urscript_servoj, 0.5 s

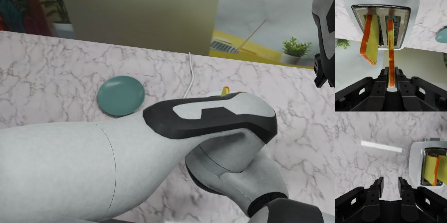R joints -8 -1 -12 -106 1 103 103, 520 -397 384, -1 3 -100, -21 98 4, 27. L joints -26 4 -29 -128 80 128 12, 456 -185 278, 83 13 -54, -18 98 -5, 10. Camera 67 -81 931, 49 7 -87, 15 -99 0
servoj([-0.1321, -0.0243, -0.2093, -1.8417, 0.0250, 1.7926, 1.8010]) # right
rq_move(173) # right
servoj([-0.4535, 0.0653, -0.5111, -2.2381, 1.3890, 2.2413, 0.2081]) # left
rq_move(224) # left

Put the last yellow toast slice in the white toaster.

servoj([-0.4602, 0.0947, -0.5112, -2.2573, 1.4636, 2.2261, 0.1138]) # left
rq_move(254) # left
